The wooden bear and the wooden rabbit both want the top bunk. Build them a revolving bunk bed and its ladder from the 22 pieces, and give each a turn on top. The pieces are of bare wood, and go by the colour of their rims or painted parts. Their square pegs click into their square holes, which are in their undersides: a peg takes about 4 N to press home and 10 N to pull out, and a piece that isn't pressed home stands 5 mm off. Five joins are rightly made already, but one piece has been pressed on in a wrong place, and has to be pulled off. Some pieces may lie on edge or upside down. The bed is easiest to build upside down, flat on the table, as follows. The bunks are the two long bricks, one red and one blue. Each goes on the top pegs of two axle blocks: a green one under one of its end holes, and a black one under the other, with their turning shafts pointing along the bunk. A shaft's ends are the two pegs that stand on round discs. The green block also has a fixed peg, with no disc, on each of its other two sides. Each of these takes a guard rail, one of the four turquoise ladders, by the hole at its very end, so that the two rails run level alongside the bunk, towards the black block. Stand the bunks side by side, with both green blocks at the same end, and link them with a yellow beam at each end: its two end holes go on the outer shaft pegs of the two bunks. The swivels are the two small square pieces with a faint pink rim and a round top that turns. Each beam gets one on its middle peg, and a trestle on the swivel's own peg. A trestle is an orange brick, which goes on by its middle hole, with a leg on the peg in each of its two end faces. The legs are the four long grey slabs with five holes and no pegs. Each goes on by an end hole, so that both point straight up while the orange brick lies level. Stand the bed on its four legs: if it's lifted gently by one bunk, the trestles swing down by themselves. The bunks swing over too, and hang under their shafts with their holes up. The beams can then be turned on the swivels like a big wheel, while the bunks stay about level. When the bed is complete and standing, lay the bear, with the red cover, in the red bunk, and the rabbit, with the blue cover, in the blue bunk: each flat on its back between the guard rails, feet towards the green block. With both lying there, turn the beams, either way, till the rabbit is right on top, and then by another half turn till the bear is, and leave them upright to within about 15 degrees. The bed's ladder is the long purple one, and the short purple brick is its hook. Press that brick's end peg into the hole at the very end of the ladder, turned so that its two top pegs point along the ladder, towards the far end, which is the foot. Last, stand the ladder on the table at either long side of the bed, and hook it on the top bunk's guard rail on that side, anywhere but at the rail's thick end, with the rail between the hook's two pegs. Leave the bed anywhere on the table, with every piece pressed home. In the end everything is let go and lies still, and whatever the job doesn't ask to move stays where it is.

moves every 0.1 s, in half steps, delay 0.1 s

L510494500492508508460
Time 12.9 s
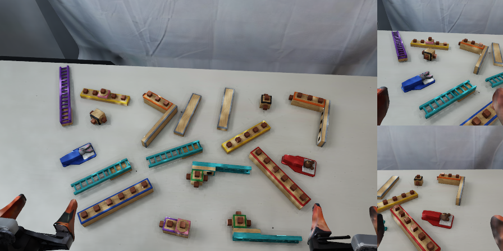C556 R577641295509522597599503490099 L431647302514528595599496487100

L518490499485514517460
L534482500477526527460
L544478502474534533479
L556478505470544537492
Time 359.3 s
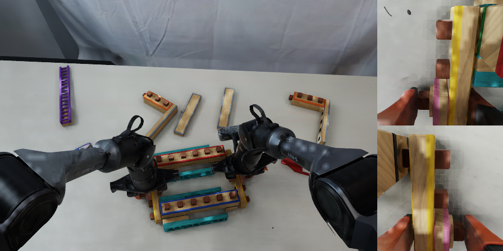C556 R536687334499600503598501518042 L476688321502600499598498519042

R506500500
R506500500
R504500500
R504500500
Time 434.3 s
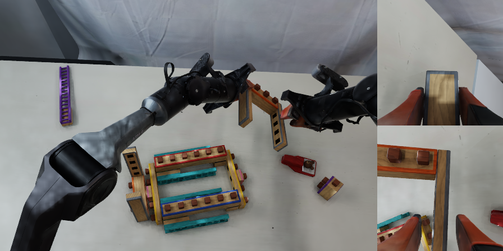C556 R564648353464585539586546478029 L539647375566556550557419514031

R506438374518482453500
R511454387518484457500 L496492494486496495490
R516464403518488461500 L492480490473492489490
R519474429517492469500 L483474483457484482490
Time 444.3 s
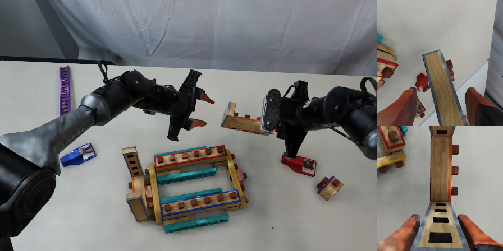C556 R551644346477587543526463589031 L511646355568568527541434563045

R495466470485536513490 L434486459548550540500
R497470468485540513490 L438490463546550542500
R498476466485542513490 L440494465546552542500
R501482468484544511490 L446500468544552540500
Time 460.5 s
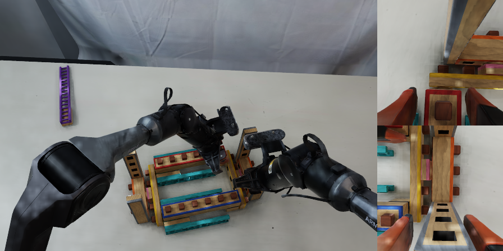C556 R544664320493596527598502518044 L524678345550586511521501402045

R502482496 L492518496498504504500
R504466492 L494516494
R509434484500502498500 L494514494
R513410481 L496508494
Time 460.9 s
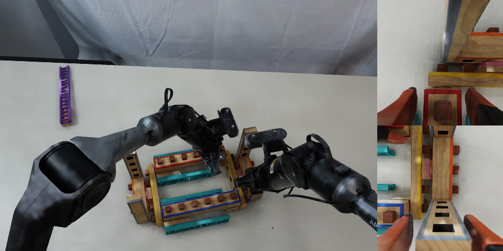C556 R544661319493596528598502518044 L524680345549586510519501402045

R554410491504518500500 L496506496
R594418504508532502500 L496504498
R629436508510544502500 L490488498
R640446507512546499500 L482472497
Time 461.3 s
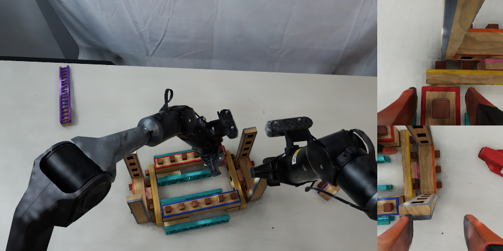C556 R553647318496595532600502507044 L523680344549587509519500402045

R640456497514546499500 L470440495
R638462490514546497500 L460412496
R619472480510542498500 L452414460502500504500
R601482475508536498500 L448430422500498508500
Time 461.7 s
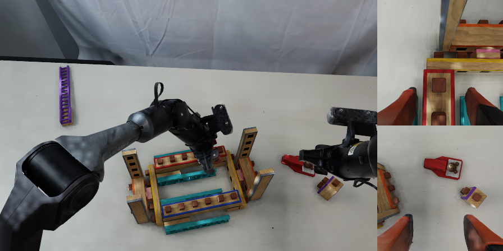C556 R577639319506591540598502480044 L518673343548587508518499402045

R577488474506528498500 L449464388496500510500
R561492477504522498500 L456488372497502512500
R535494486504512500500 L463504386500502510500
R518498495 L468506407504500508500
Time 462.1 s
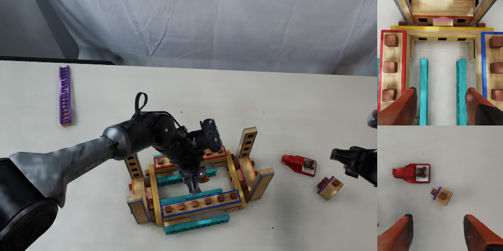C556 R590637315514590542593502464044 L509667324542591504517497402045

R506498500 L473504433506498504500
L478502449506498502500
L484502465506498500500
L489502472
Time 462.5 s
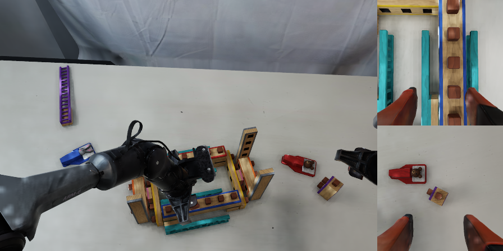C556 R591637314515590542593502463044 L503670311538592504517497401045

L497506486506500500500
L506508498506500498500
L510502506506498498500
L508500506
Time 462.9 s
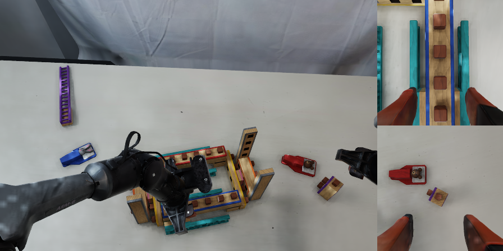C556 R591637314515589542593503463044 L502671307537593504517498401045

L508500504
L506500506
L504500506
L504500506
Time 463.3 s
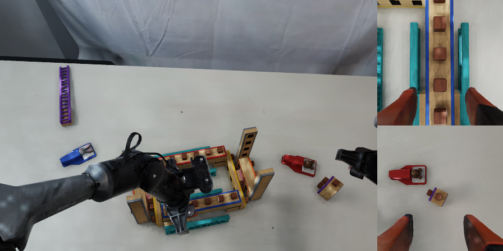C556 R591637314515589542593503463044 L502671307538592505517499401045

L504500504
hold
hold
hold
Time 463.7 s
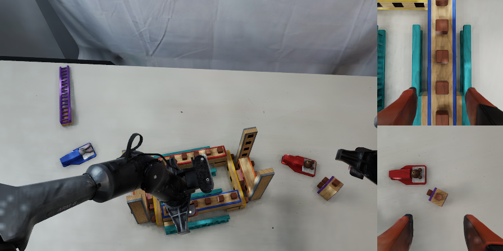C556 R591637314515589542593503463044 L503671308538592506517500402045

hold
L506516502
L514530501
L516534501500498498500
L514524499
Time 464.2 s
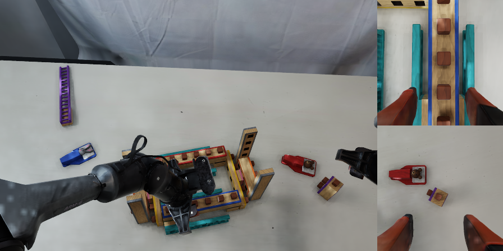C556 R591637314515589542593503463044 L504674308537593507518500402045

L512518499
L512516499
L510518500
L510516500
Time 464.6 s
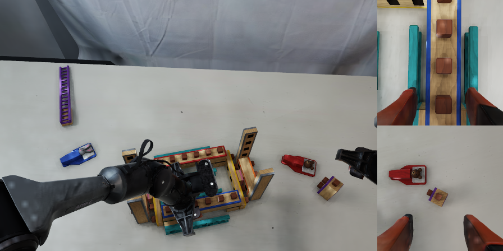C556 R591637314515589542593503463044 L506678309538592507519500402045

L508514500
L508512500
L508510500
L506506500
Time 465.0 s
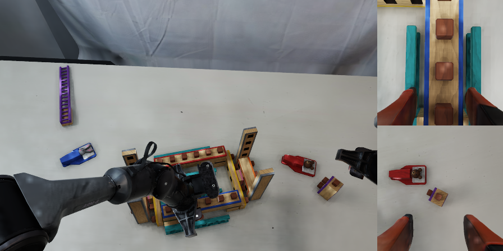C556 R591637314515589542593503463044 L507681309538592507519500402045

L504502500
L504498498
L504496498
L504496498498500498460
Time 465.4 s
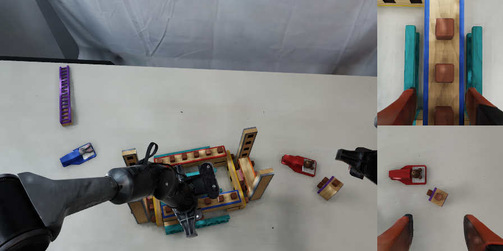C556 R591637314515589542593503463044 L507682309538592507518500402045

L502496498498500498460
L502496500500500498469
L502496500500500500469
L502496500500500500469
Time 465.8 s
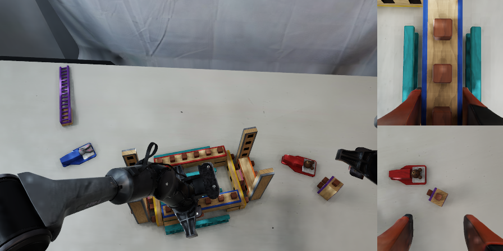C556 R591637314515589542593503463044 L507681309538592507519500402031

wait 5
L500490500504500500490
L500484500506500502490
L500474498510500502490
L502464498512500501490
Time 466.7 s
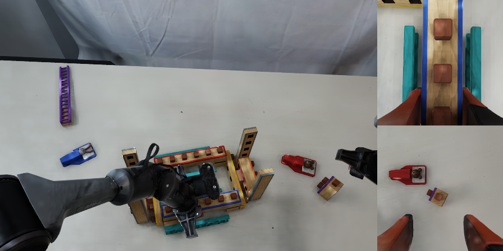C556 R591637314515589542593503463044 L507681308537593509518502402031

L502456500516500499490
L502452500516500499490
L502448502518500499490
L500446502520500501490
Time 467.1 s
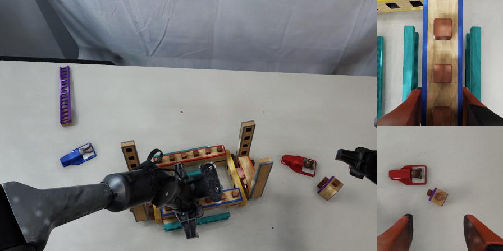C556 R591637314515589542593503463044 L507676309535592515518509402031

L500442502520500501490
L500438504522500501490
L502434506524500501490
L504432508524500501490
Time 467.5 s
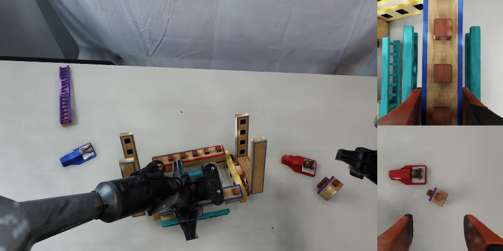C556 R591637314515589542593503463044 L506668309532591526518521404031

L504430510524500501490
L504428510526502501490
L504428510526502499490
L506426508528502499490
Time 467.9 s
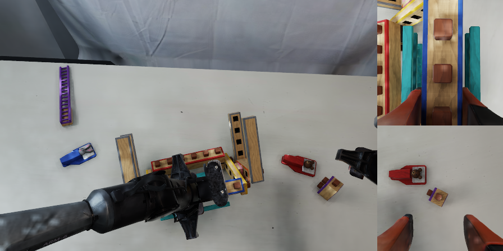C556 R591637314515589542593503463044 L505661310529589535518531407031

L508426508528504499490
L508424508528504499490
L508422508528504499490
L510420506528504499490
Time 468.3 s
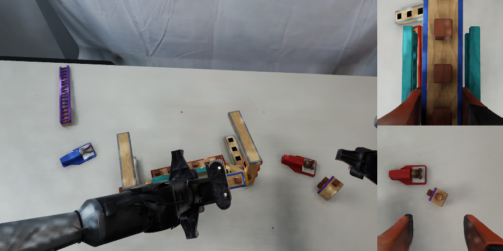C556 R591637314515589542593503463044 L505653310526585546517543411031

L510420504528504499490
L512418503528506497490
L514416505528506495490
L514414507528504493490
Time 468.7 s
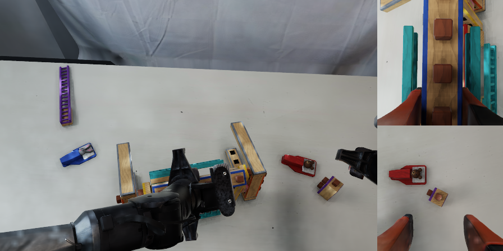C556 R591637314515589542593503463044 L504646309522580555513554417031

L514412509528504491490
L512414509528504491490
L510418510526504493490
L510424508526504493490
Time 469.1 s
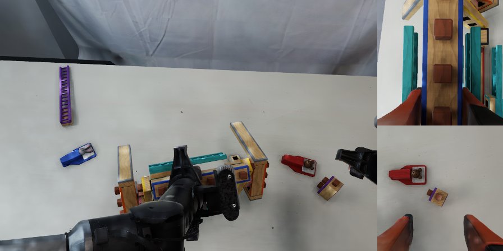C556 R591637314515589542593503463044 L505639309522575563512562422031

L510428508524504493490
L510428510522504491490
L504436510518510491490
L498442510516514491490
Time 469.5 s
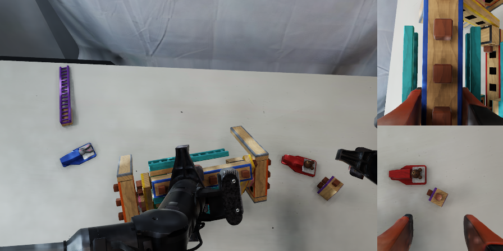C556 R591637314515589542593503463044 L505635309521571567511566426031

L490450508514522491490
L486458509512528491490
L484460509512534491490
L484462507510536492490
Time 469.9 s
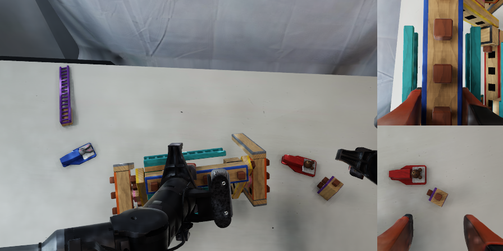C556 R591637314515589542593503463044 L502633308527570566505567426031

L486462505510536492490
L490462502510534492490
L498462502510528490490
L502460502510526490490
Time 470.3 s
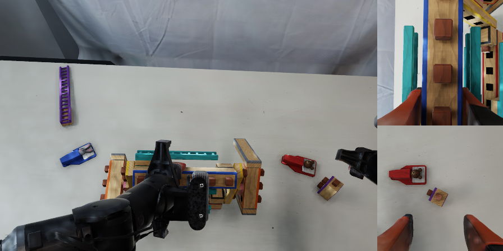C556 R591637314515589542593503463044 L497634309536571561494567426031

L502460502509526488490
L502458502511526487490
L504456502511526487490
L504456504511524485490
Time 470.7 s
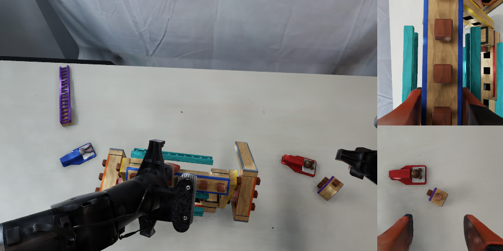C556 R591637314515589542593503463044 L494634308541572556486565426031

L510454506511520485490
L516452505513514483490
L520450507513510483490
L522450507513508483490
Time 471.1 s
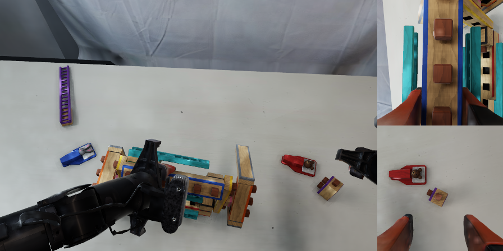C556 R591637314515589542593503463044 L492635308544573552481564426031

L522450507513508483490
L522450507513508481490
L520454507513506483490
L518464505509504488490
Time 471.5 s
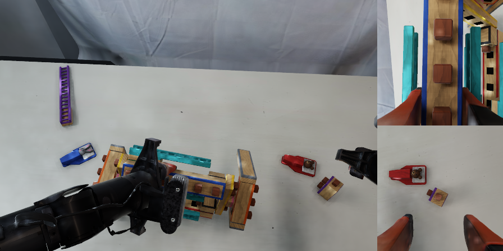C556 R591637314515589542593503463044 L493632308548570553482567428031

L512476503506502492490
L506486504
L502492502
L502496502
